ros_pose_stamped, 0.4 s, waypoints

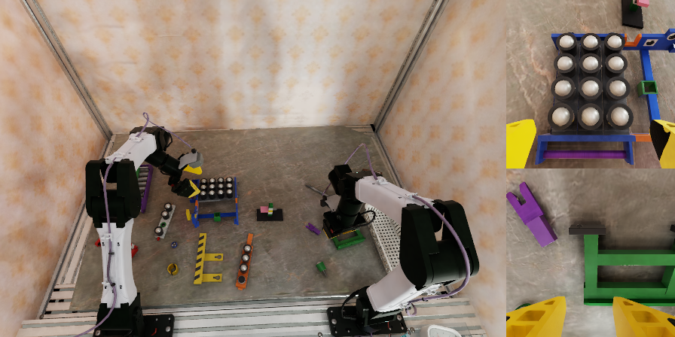R 237 -278 57, -7 -3 -100, 26 -96 1, 36. L 428 168 86, -10 -71 -69, -98 -4 18, 92. Camera -119 16 833, 62 -4 -78, -5 -100 2
right_pose: {position: {x: 0.2372, y: -0.2777, z: 0.0572}, orientation: {x: 0.990, y: 0.133, z: -0.036, w: 0.008}}
right_gripper: {position: 0.0358}
left_pose: {position: {x: 0.4279, y: 0.1681, z: 0.0861}, orientation: {x: 0.686, y: -0.613, z: 0.218, w: 0.325}}
left_gripper: {position: 0.0924}

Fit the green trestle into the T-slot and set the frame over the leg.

right_pose: {position: {x: 0.2355, y: -0.2788, z: 0.0423}, orientation: {x: 0.991, y: 0.132, z: -0.028, w: 0.004}}
right_gripper: {position: 0.0364}
left_pose: {position: {x: 0.4281, y: 0.1632, z: 0.0794}, orientation: {x: 0.686, y: -0.615, z: 0.220, w: 0.321}}
left_gripper: {position: 0.0929}
